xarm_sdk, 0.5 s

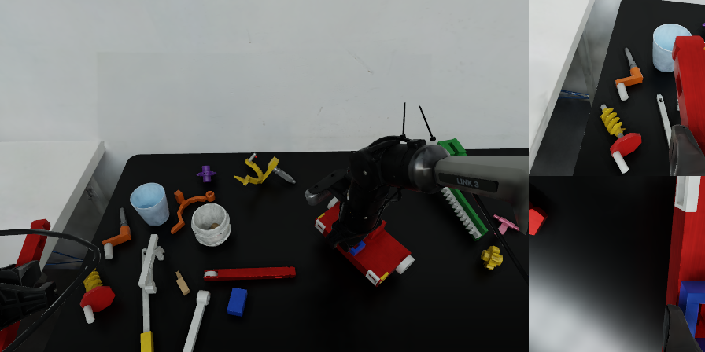R 360 -121 82, 5 -1 -100, 60 -80 3, 30. L 199 324 290, 79 11 -61, 14 -99 0, 18. Camera 20 25 635, 68 3 -73, -1 -100 -4
right.set_servo_cartesian([360.4, -120.8, 81.8, 178.0, -2.0, 37.1])
right.set_gripper_position(253)
left.set_servo_cartesian([199.0, 323.6, 289.8, -179.8, -52.5, 7.9])
left.set_gripper_position(154)

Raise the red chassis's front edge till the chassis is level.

right.set_servo_cartesian([356.4, -121.8, 93.9, 179.7, -0.4, 12.8])
right.set_gripper_position(0)
left.set_servo_cartesian([199.0, 323.7, 289.8, -179.7, -52.5, 7.8])
left.set_gripper_position(0)
